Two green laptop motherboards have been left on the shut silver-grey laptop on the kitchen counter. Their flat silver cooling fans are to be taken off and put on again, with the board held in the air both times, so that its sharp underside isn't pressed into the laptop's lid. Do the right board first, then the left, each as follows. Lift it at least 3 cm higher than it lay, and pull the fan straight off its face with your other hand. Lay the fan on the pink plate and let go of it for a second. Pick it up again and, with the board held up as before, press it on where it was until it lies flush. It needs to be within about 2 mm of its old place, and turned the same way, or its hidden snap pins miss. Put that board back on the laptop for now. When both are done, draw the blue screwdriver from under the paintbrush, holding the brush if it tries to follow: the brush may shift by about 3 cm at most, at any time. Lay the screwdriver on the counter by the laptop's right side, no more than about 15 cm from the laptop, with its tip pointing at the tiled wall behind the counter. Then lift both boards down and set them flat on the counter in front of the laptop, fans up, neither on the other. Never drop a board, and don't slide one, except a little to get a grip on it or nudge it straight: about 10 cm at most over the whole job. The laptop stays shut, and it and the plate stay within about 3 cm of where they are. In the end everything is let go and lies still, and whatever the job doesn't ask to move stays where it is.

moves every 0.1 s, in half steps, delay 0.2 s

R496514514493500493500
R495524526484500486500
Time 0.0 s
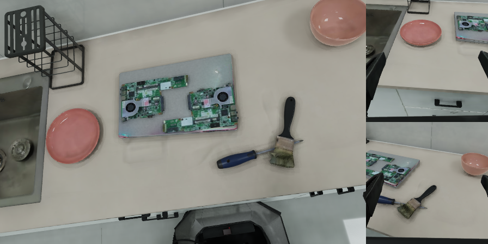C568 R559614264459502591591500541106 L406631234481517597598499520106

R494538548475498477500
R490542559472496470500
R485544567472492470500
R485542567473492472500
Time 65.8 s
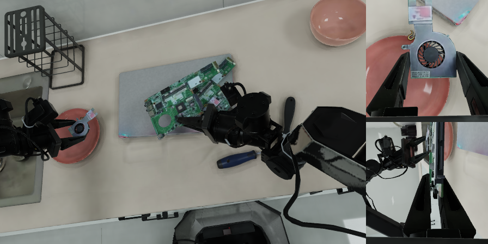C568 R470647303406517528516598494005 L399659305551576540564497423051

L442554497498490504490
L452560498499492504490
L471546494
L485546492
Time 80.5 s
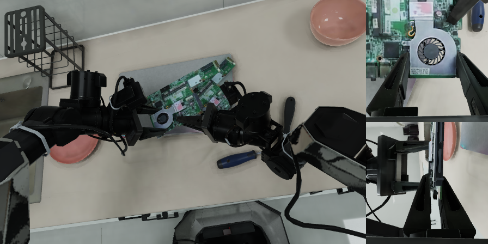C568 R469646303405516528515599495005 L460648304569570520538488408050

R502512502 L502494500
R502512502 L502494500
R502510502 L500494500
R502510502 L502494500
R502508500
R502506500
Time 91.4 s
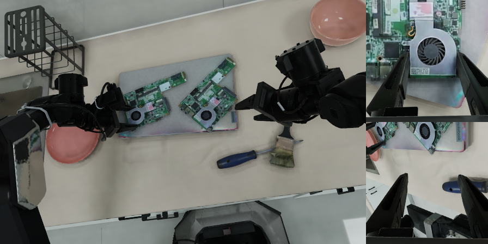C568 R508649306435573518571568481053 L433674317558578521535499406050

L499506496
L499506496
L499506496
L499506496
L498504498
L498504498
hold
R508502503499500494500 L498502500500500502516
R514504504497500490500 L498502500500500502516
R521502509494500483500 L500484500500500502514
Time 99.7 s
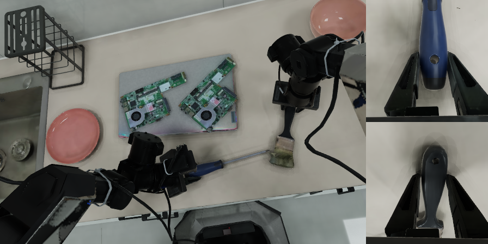C568 R538679318500600501597500475027 L475675277563576517528499404029

L519440511504464499490
R500484500 L544462516504464497490
R500468500 L554480521504464497490
R502448500 L565488527506464497490
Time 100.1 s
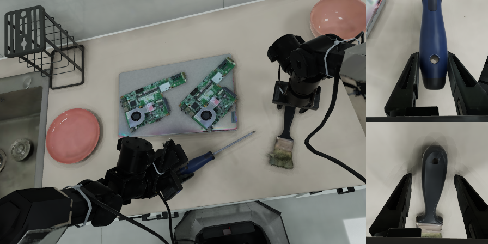C568 R539679317500600500597500475044 L473666279556577532551499414029

R504430501504500501500 L567496527504464497490
R511426495510496499500 L571496527504464497490
R517428490514492500500 L571496529504462497490
R529436482516490500500 L571496527504464497490
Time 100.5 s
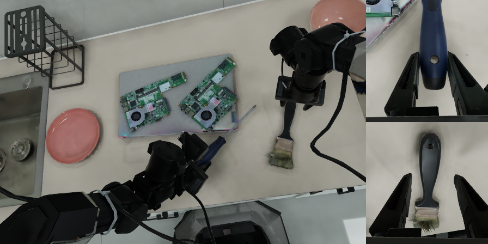C568 R540669317501600502597500475044 L485664285543575551576501435029

R538442475518488498500 L569496527504464497490
R544448471521486497500 L569496527504462499490
R548450470523488497500 L571494529504462499490
R549452468524488499500 L573498530504464497490
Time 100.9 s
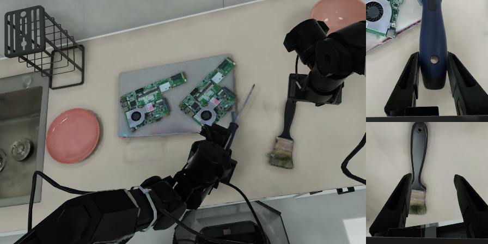C568 R544659313501599511599501483044 L495665290529574561590501456029

R551452468524488499500 L571504531504462497490
R549452468523488497500 L563520528504466497490
R544458473521490497500 L555528525504472499490
R531468480514494498500 L538526519502482500490
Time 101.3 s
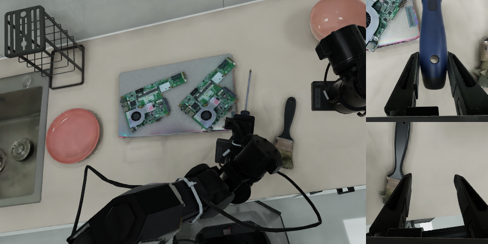C568 R553651308500597526600501494044 L508666296511572569599501483029

R522478487510496499500 L526524514502488498490
R515486490508496499500 L517520510502490498490
R515488492506498501500 L513520510502494498490
R513490494506498501500 L511518507500496500490
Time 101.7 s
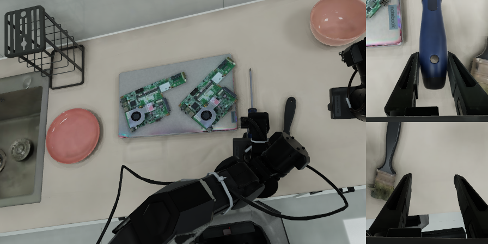C568 R558646304500594534600500499044 L514672299502571570600501496029

R508490497 L507514505500496500490
R506494497 L505506505
R504496499 L503504504502496498490
R502498498 L503506504
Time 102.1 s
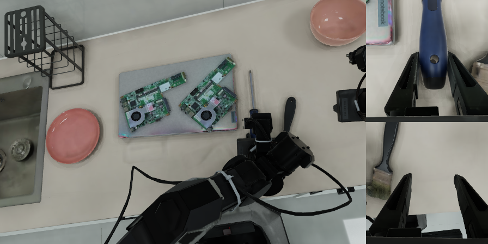C568 R560644303499593537600500501044 L516677300500572570600502498029

L503510504
L503510504500496500490
L501504504
hold
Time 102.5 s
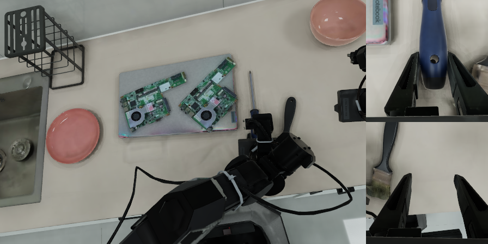C568 R560644303499593537600500501044 L516679301499571570600501500029

hold
hold
L500498500500500500518
L500498500500500500518
L500498502500500500516
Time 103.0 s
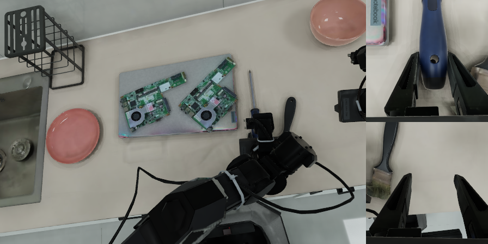C568 R560644303499593538600500501044 L517679301499571570600501501030

L498500500
hold
hold
hold
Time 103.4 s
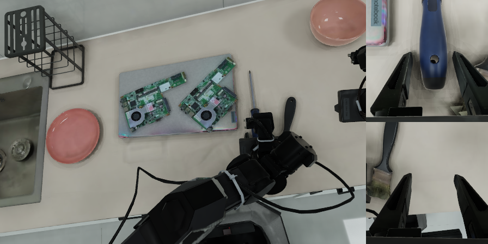C568 R560644303499593538600500501044 L517679301499571570600501501046

L498482498
L496466498
L495444495
L495432493
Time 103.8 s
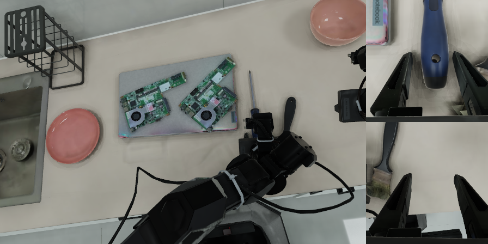C568 R560644303499593538600500501044 L516678301498571570600501501046

L482436498500514498520
L469444506498526500520
L446470515494530503512
L436492524492532503500
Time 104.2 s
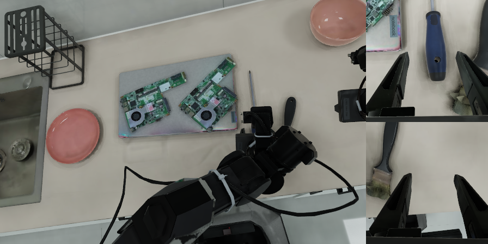C568 R560644303499593538600500501044 L514666301503571570600501494059

L436504524491534505500
L436504524491534505500
L440500525492534503500
L440498527492534503500
